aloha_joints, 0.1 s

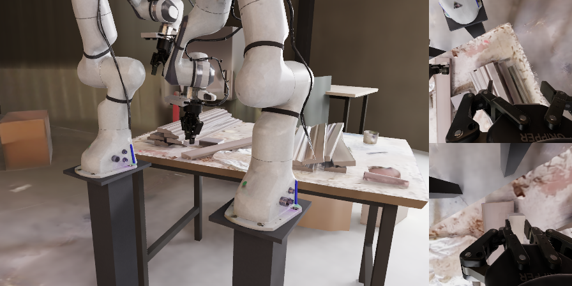R joints 77 18 -17 -132 22 145 63, 248 152 65, -12 4 -99, 36 93 -1, 29. L joints 9 -19 1 -133 9 100 25, 363 409 304, -28 9 -95, 31 95 0, 88. Camera -807 -624 425, 82 51 -27, 53 -85 1
[0.152, -0.326, 0.024, -2.329, 0.154, 1.739, 0.429, 1.00, 1.344, 0.311, -0.297, -2.296, 0.379, 2.538, 1.094, 0.32]

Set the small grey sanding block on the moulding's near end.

[0.152, -0.326, 0.024, -2.329, 0.154, 1.740, 0.429, 1.00, 1.343, 0.263, -0.312, -2.388, 0.340, 2.594, 1.047, 0.00]
